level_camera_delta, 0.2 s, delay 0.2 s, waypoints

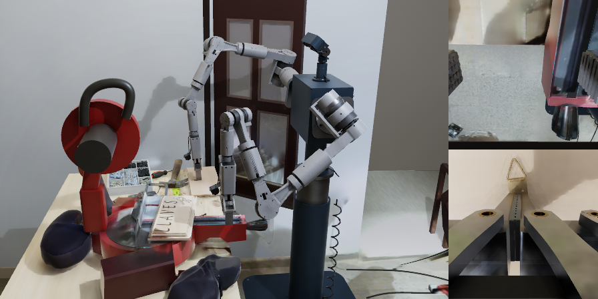R -113 804 1854, 8 100 0, -11 1 99, 0. L 10 701 1289, 1 100 0, -11 0 99, 81. Camera 838, 0 34 94, 100 0 0

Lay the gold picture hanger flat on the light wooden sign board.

R500500500500506500500 L500500500500500500500
